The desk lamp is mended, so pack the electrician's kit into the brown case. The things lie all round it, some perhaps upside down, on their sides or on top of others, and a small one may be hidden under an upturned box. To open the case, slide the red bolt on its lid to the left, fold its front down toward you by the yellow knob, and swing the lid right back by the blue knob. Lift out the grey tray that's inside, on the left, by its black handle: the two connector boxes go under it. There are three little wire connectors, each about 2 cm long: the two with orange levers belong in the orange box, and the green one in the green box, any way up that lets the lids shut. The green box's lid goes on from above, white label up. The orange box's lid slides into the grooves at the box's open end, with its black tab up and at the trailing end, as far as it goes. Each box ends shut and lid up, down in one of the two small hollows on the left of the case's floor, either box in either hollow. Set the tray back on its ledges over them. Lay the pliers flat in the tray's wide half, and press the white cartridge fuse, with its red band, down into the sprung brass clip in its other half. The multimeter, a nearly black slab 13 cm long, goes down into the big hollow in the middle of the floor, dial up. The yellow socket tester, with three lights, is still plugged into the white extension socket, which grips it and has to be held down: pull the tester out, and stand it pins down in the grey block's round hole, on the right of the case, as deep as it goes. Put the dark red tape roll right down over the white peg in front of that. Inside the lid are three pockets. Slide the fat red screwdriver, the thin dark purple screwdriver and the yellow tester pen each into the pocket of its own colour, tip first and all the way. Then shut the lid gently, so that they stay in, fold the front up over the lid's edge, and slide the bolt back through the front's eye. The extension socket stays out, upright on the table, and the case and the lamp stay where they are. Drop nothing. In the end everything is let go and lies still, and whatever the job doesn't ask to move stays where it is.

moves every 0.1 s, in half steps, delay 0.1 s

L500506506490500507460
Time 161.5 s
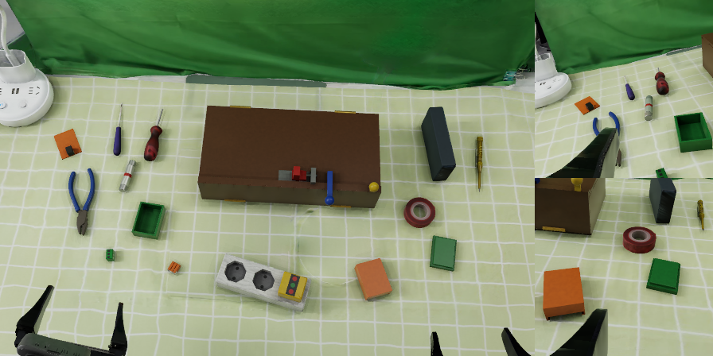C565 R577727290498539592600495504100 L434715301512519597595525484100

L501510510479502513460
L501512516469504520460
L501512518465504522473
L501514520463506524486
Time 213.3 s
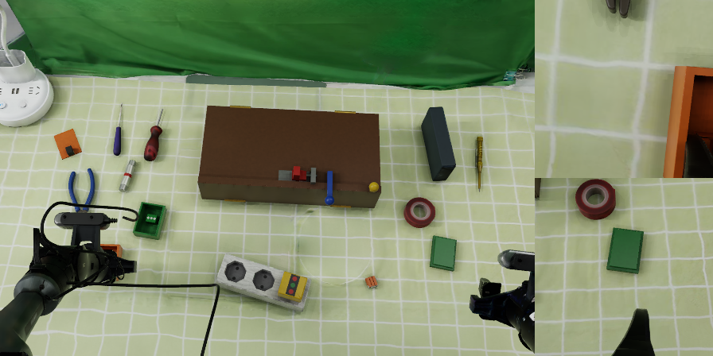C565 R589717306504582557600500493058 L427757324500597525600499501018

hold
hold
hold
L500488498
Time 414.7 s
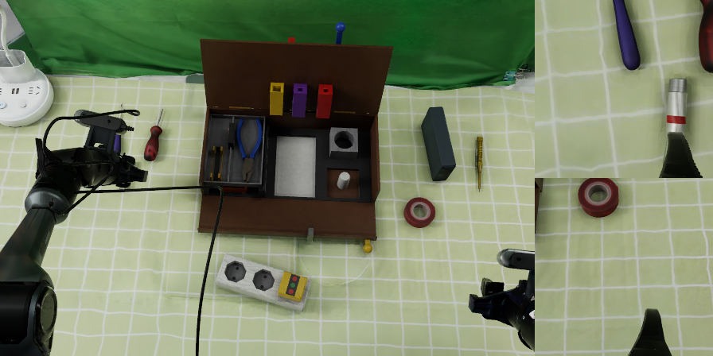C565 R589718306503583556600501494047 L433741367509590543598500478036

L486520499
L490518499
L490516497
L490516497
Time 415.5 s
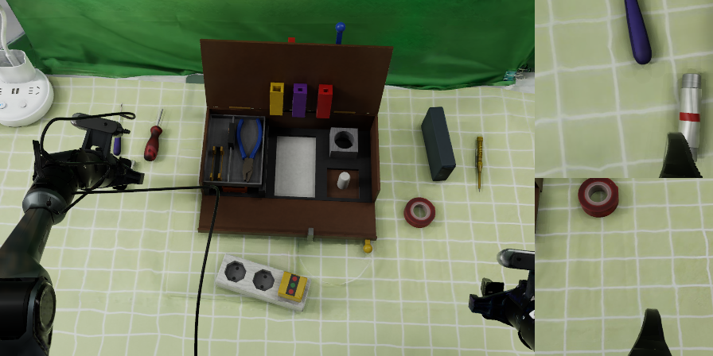C565 R589718306503583556600501494047 L431744367509590542598500479036

hold
hold
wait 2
L502516506498502500500
L507532512
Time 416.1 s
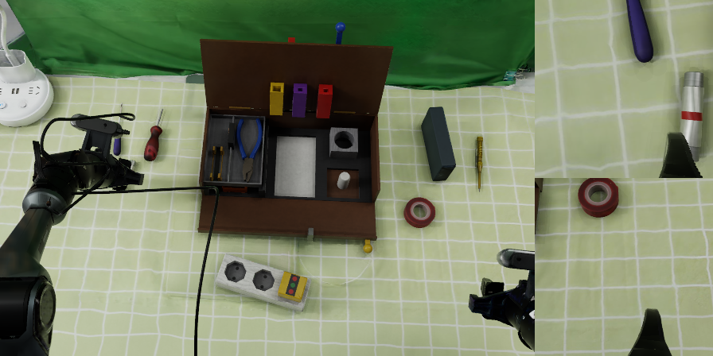C565 R589718306503583556600501494047 L431745367509590542598500479036

L507542516
L507542520
L507536520
L507532518
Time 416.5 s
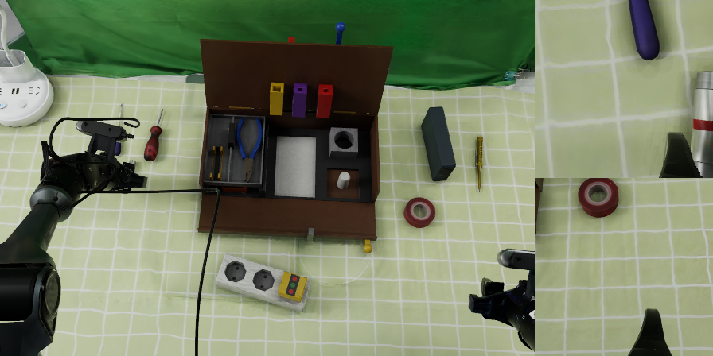C565 R589718306503583556600501494047 L431752368509591540598500480036

L509530516
L509528516
L509516512
L511504509
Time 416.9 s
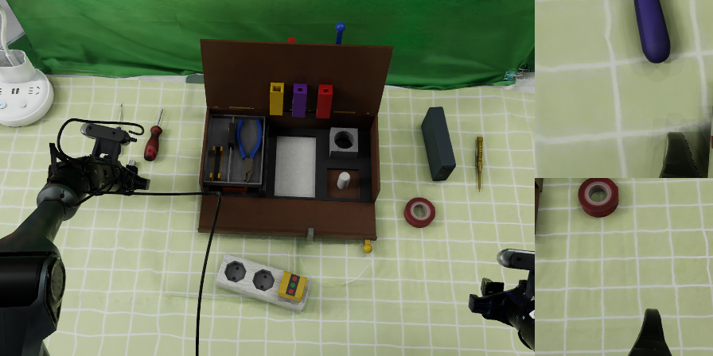C565 R589718306503583556600501494047 L431758370509591541598500480036

L510498507
L510498505
L510498505502502500470
L510498505502502500470
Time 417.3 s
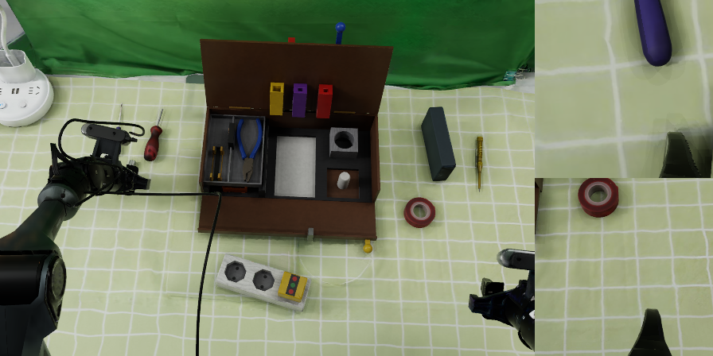C565 R589718306503583556600501494047 L431758371509591541598500480023

L506498504502502500484
L502498502500500500494
L502498502500500500494
L502498502500500500494
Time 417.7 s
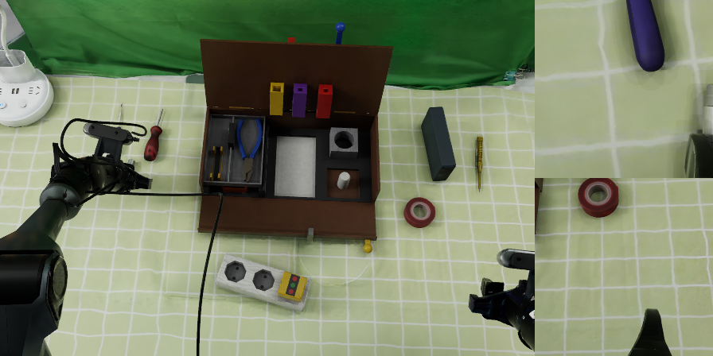C565 R589718306503583556600501494047 L432758371509590542598500479014

hold
hold
L500476498
L500452498
L512426497
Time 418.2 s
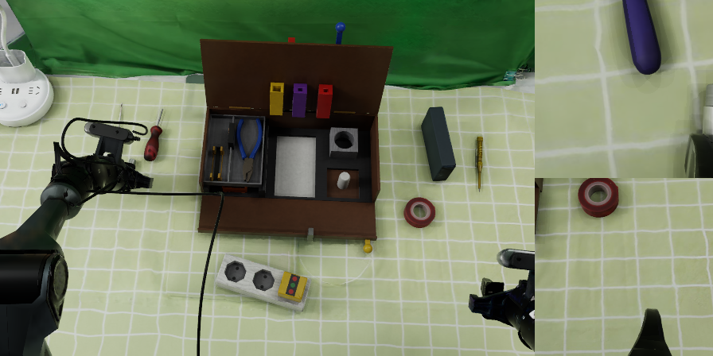C565 R589718306503583556600501494047 L432758371509591541598499479014

L524404497500498500490
L544392496498496500490
L558388493496494500490
L578400492494490500490
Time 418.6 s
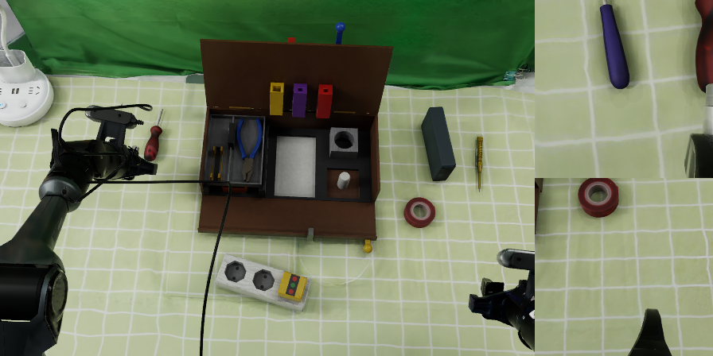C565 R589718306503583556600501494048 L438744372509591541598499480013

L590412491492488502490
L590446489490488503490
L584474489490488503490
L576498492490488503490
